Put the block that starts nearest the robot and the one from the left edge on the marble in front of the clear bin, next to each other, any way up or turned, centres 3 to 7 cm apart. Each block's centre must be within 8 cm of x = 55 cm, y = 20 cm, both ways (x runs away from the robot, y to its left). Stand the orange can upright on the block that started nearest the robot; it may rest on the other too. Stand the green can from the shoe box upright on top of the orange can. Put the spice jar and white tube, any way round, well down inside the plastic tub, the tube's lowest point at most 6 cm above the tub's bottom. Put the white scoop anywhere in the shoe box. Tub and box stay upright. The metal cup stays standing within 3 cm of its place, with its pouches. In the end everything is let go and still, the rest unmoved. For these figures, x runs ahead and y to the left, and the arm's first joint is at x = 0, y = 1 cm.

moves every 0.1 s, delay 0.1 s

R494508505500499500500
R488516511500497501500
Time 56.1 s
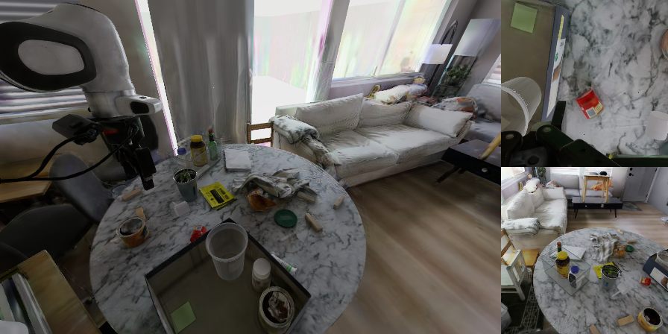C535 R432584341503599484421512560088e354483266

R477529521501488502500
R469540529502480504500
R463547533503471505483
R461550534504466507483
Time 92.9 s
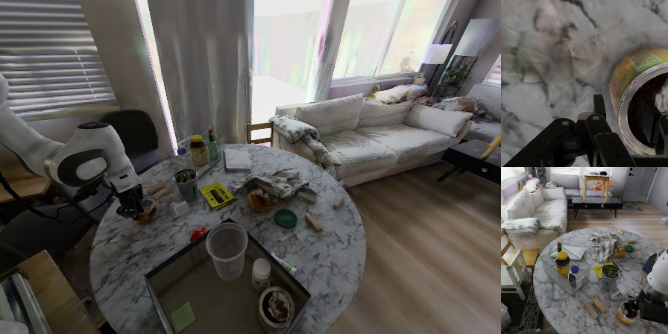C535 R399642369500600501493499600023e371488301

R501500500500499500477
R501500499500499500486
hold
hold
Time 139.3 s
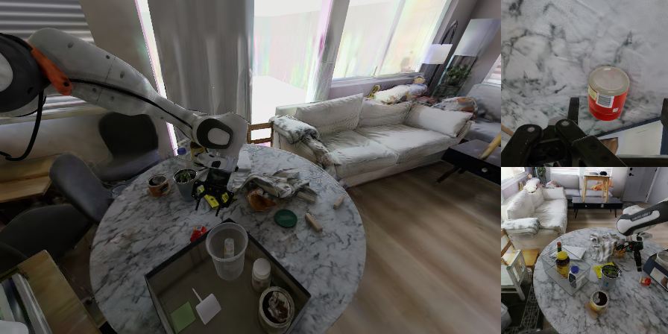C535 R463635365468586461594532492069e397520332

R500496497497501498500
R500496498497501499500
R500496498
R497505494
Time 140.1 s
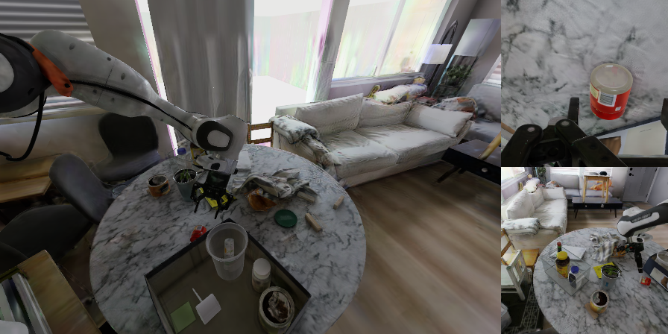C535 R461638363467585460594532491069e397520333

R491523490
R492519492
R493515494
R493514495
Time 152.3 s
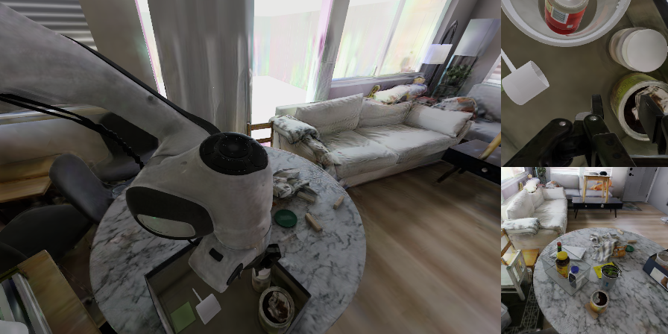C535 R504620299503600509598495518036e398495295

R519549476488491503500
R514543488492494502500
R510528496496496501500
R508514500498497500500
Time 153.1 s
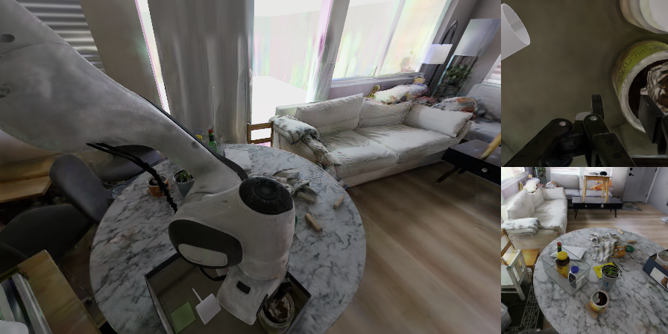C535 R507632295501600500597499524036e407503302

R503500501
R503500501
R503500501
R503500501
R503500501
R503500501
R503501500
R502501500
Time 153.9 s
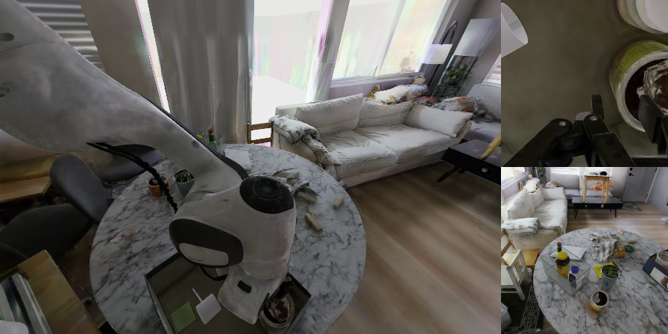C535 R508632295501600500597499525036e407503302

R501502500
R500502500
hold
hold
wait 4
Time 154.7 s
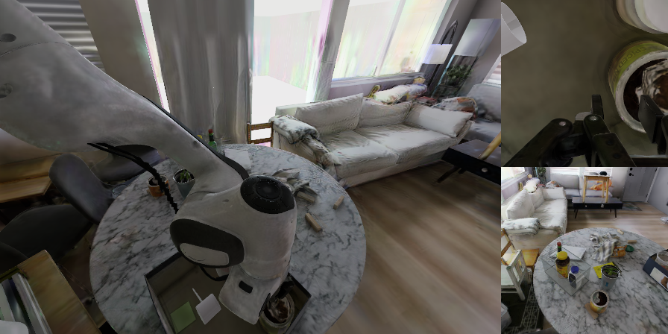C535 R508632295501600500597499525036e407503302

hold
hold
hold
hold
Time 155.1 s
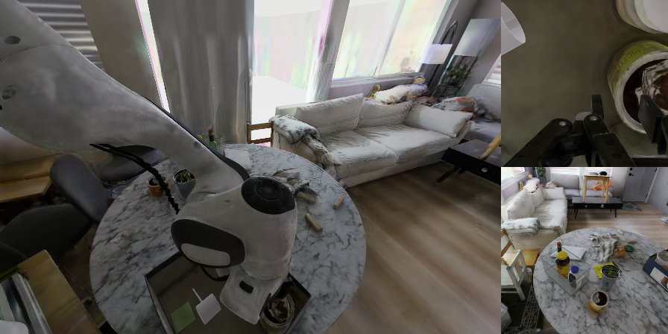C535 R508633295501600500597499525036e408504302

R500508499
R501516499
R501521498
R502524498
R504519498
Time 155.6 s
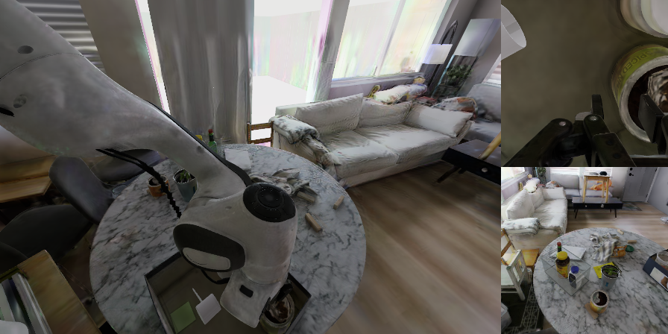C535 R507637295499600501597500525036e409505303

R504514498
R505509498
R505506499
R503506498
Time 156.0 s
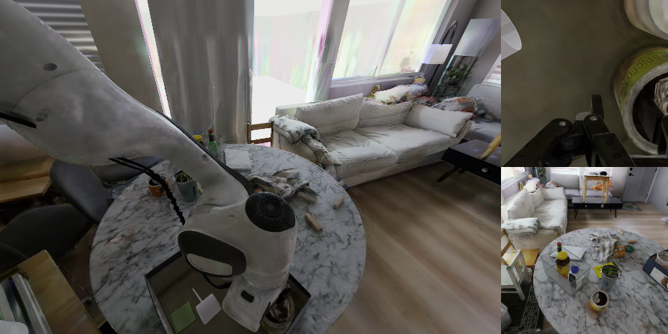C535 R507640295499600501597501525036e411507304

R503506498
R502505498
R502505498
R502505498
R502505498
R502505498
R501505498
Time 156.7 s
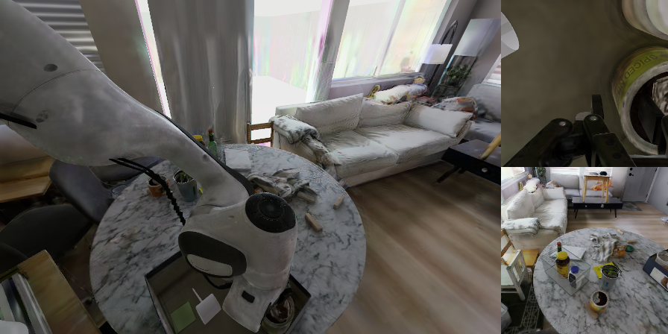C535 R508640295500600501597500525036e411507304

R500505498
R499505498
R498505498
R498505498
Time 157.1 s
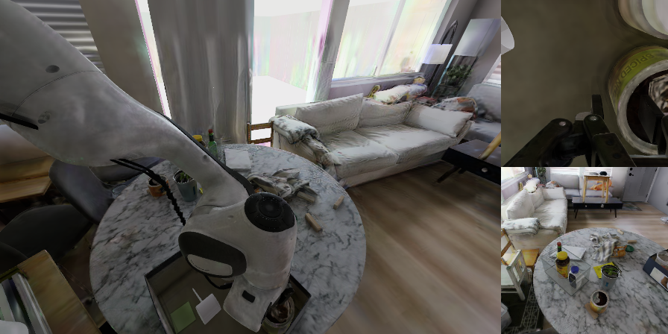C535 R509640295501600501597499525036e411507304

R498505498499500501464
R498505498499500501464
R497505498499500501468
R495506497499501501477
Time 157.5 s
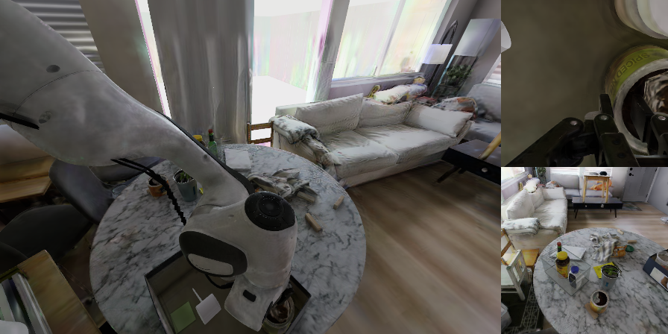C535 R509640295502600501597498526009e411507304

R494506497500501502487
R496503498
R496503498
R495503498
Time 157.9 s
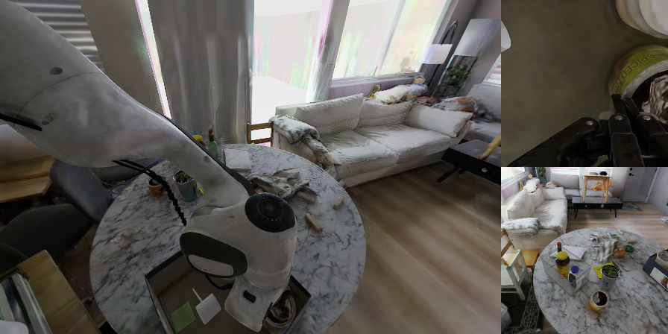C535 R509640295501600501597499525005e411507303

R495503498
R495503498
R495503498
R495503498
R495491498
R495478498
R495466498
R495454498
R495443500
R493438501
R492437501
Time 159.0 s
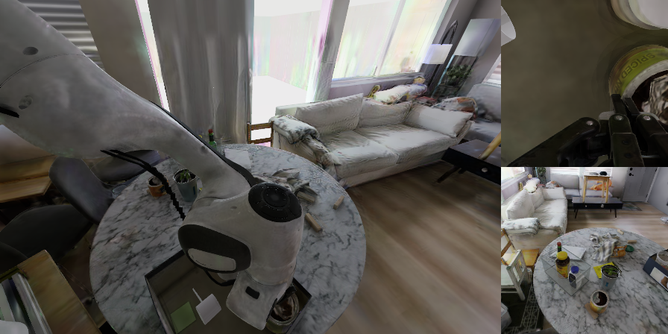C535 R511631294501600501596499526005e408504302

R490438501
R488440501
R487441502
R476438513499501501496
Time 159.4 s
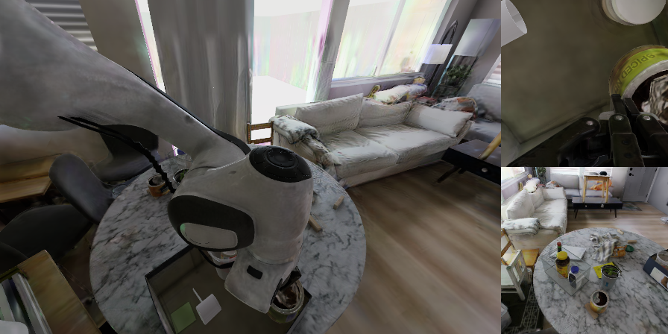C535 R510614295502600501596498527005e401497297

R465435524
R447444540499499501496
R431456552500498502496
R420474557501497502496
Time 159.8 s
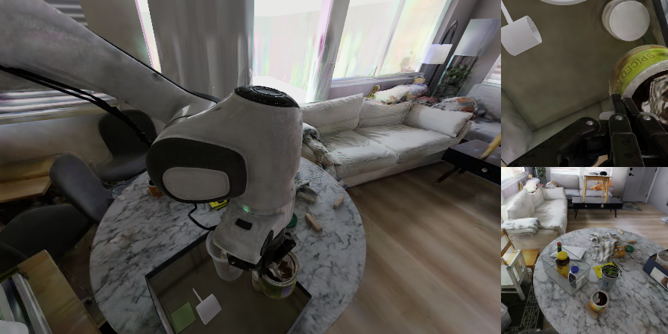C535 R501600307502600499595498530005e391490291

R415487558502496502496
R415495557502496501496
R417498556501496500496
R421499556501496499496
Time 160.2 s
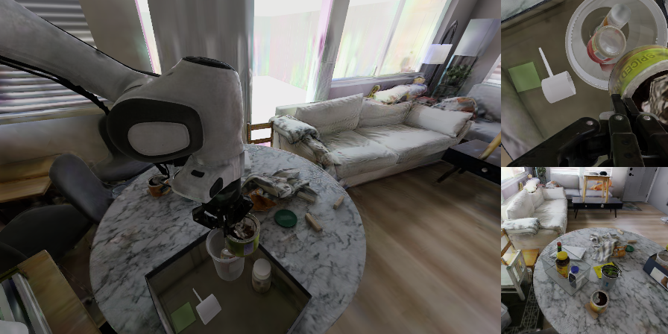C535 R482599325500600499594500535005e381486284

R423499555501496499496
R425499555501496499496
R427499554501496499496
R428499553501496498496
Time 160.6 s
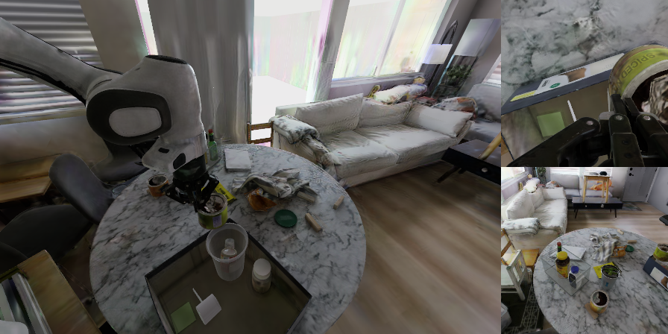C535 R458601347499600500591501541004e374484280

R430499552501496498496
R430499552500496498496
R431499552500496498496
R432499553501497498496
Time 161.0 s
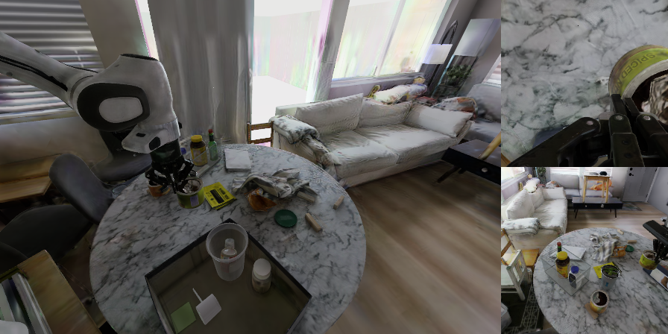C535 R438602366499600500588500548004e371484282

R433499553501497498496
R434501554501497499496
R435502556501497500496
R437503559500498500496
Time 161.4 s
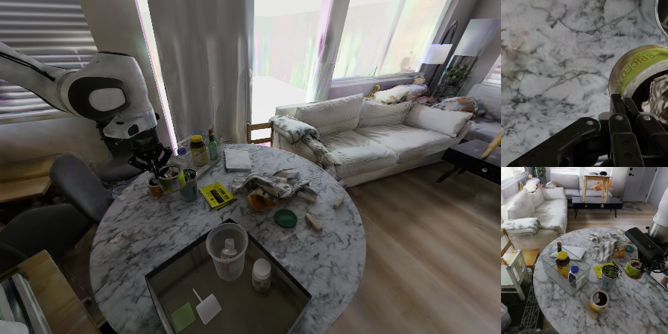C535 R419602380500600501585499553004e369484286

R439502562500498500496
R441503563500499500496
R443505562500499500496
R457518549
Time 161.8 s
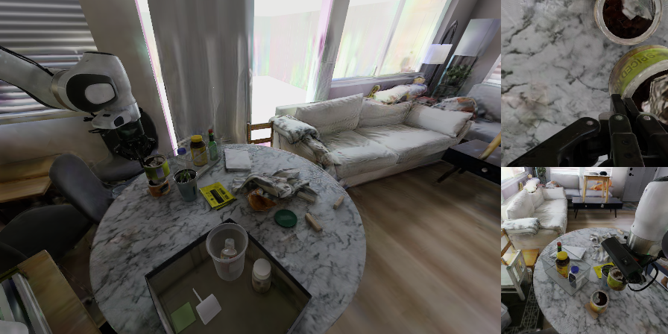C535 R398604400500600502582499558004e368486296

R470530537
R486536521499503499496
R496536511499503499496
R501524506500503499496
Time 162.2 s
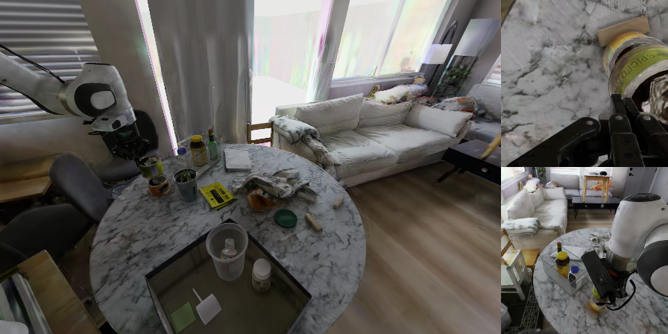C535 R392616407500600501581500558004e368489305

R501513504500503499496
R501504503501503499496
R501499502501503499496
R501496501501503499496
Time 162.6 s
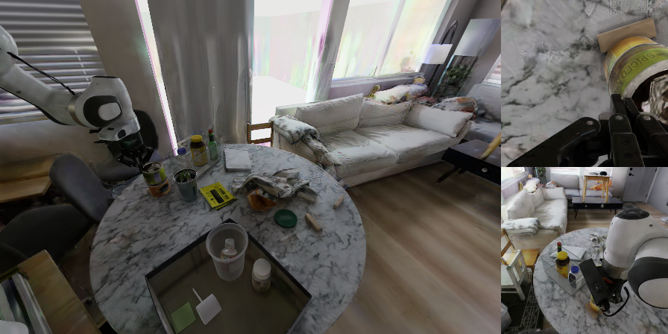C535 R392620407500600501581500558004e369491309

R500495501500503499496
R500495500500503499496
R500494500500503499496
R500494500500503499496
R500494500500503499496
R500494500500503499496
R500494500
R500495500
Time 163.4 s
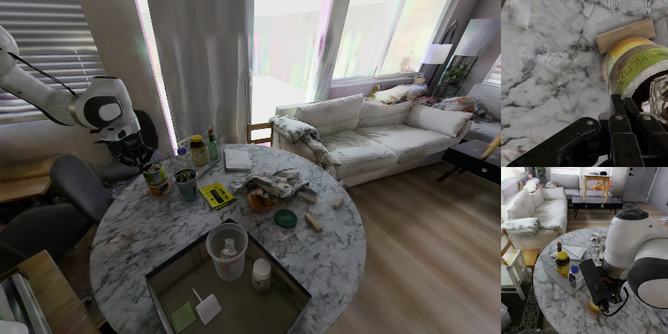C535 R392620408500600501582499557004e369491309

R500495499
R500496498
R500497497
R500497497
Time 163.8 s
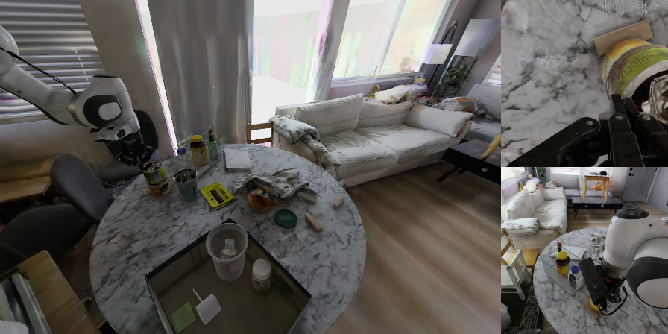C535 R392620408500600501583499556004e369491309

R500497497
R500497497
R500497497
R500497497
R501497497
R501497497
R501497497
R501497497
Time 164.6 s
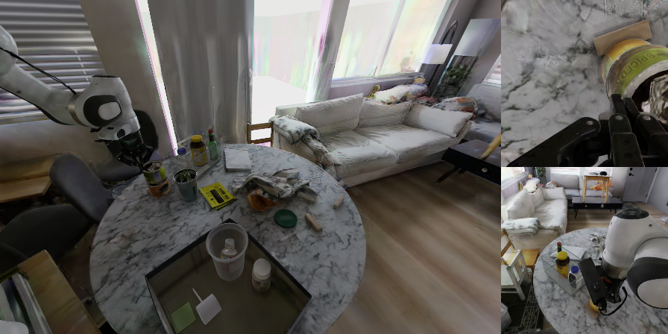C535 R392619408500600501583499556004e369491309

R500498497
R500498497
R501499498
R501499498
R501500498
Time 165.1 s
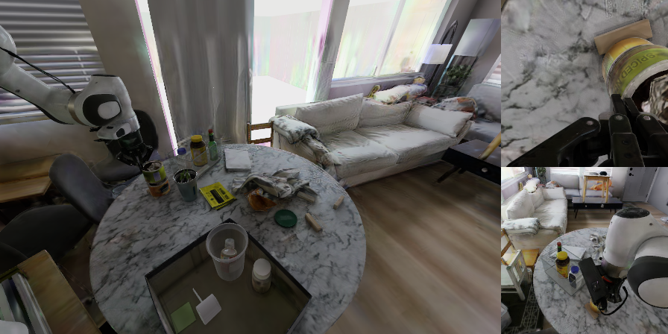C535 R392619408500600501583499556004e369491309

R501500498
R500501496
R498503493
R498507493
R499511493
R499512494
R500513496
R501511498
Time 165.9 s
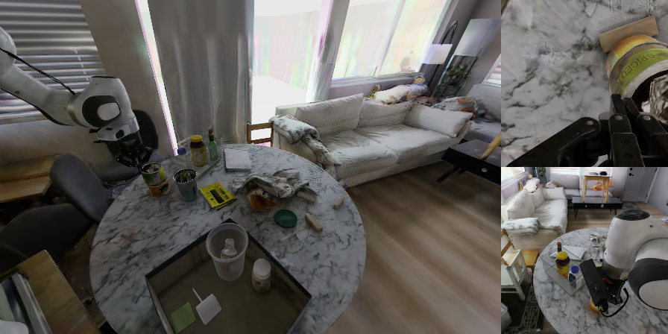C535 R391620406500600499583500556004e369491309

R501510500
R501508501
R501508501
R501508501502500499514
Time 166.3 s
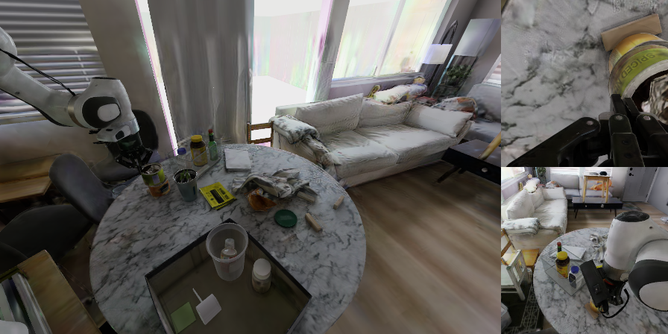C535 R391621406500600499583501556004e369491309

R501508501502500499513
R501508501502499499512
R501508500
R501508500
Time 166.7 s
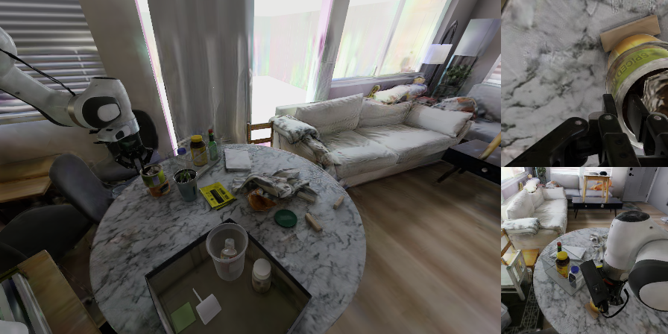C535 R391621406500600500583500556018e369491309

R501508500
R501508500
R501508500
R501508500
R501508499
R501506499
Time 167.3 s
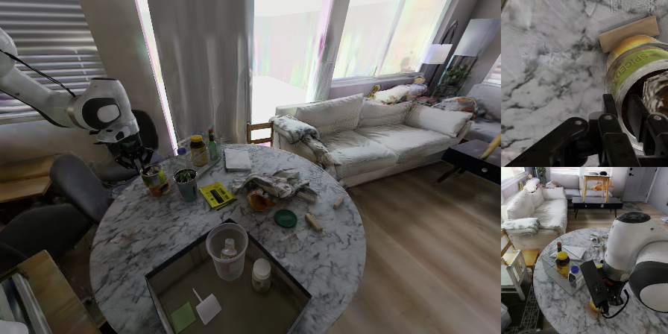C535 R391622406501600501583499556018e369491309

R501493499500500500514
R500482499500500500514
R500463497500500500525
R499444494500500500516
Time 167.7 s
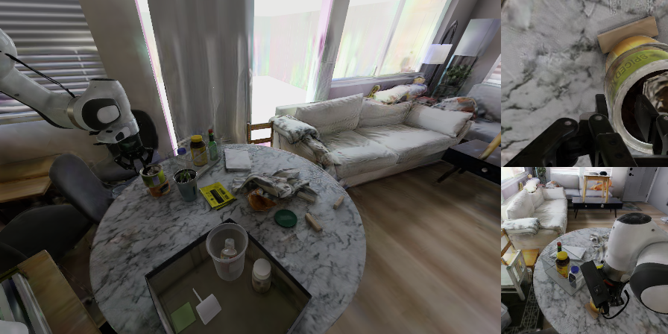C535 R391618407501600502583498556036e368489306

R497436485499500500528
R495434478499500500520
R494448472499500500512
R493462470
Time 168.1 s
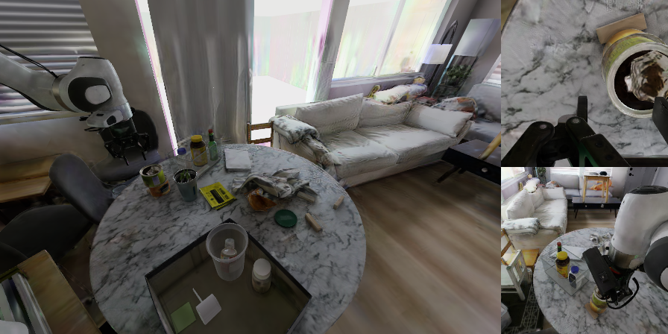C535 R391601403501600503582498556060e367486297

R493480474
R495491481
R496497487
R497498492
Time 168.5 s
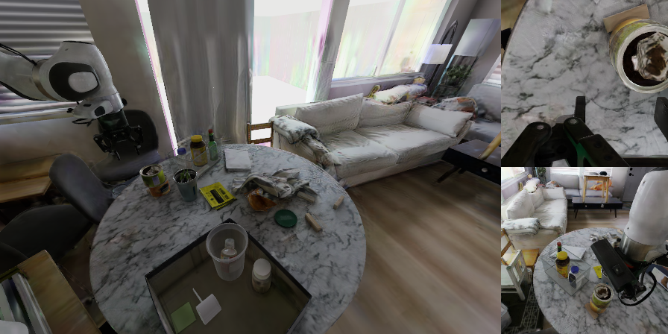C535 R390598399501600503582498557060e366484291

R498498494
R498497495
R498497495
R498497495
R498497495
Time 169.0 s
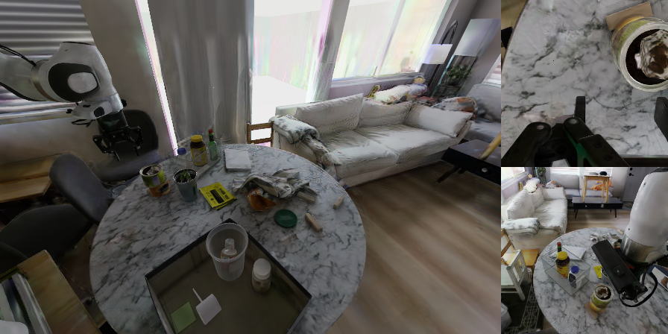C535 R390598398501600502583498556060e365484290

R498497496
R499497498
R500498498
hold
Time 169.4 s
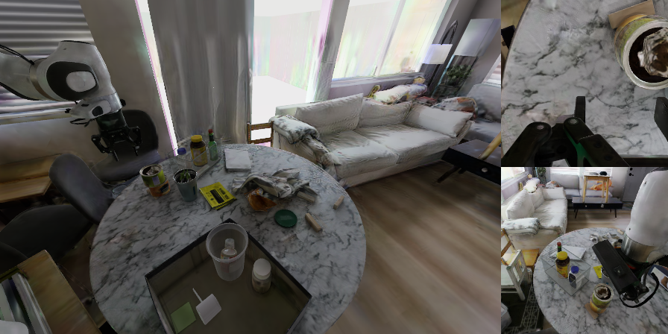C535 R389598398501600501583498556060e365484290

hold
hold
hold
hold
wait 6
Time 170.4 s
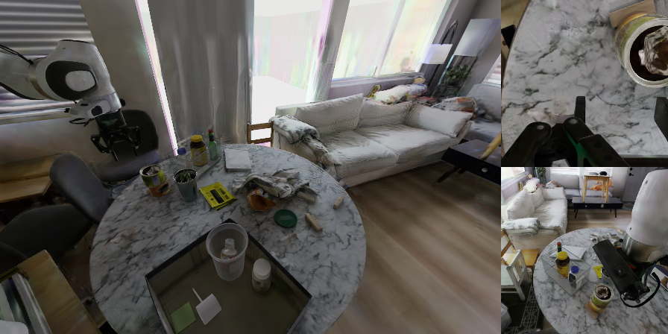C535 R390597398501600501583499556060e365484289

hold
hold
hold
hold
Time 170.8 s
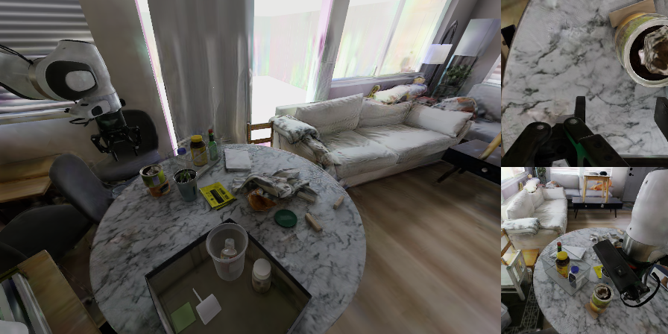C535 R390597397501600501583499556060e365484289

done
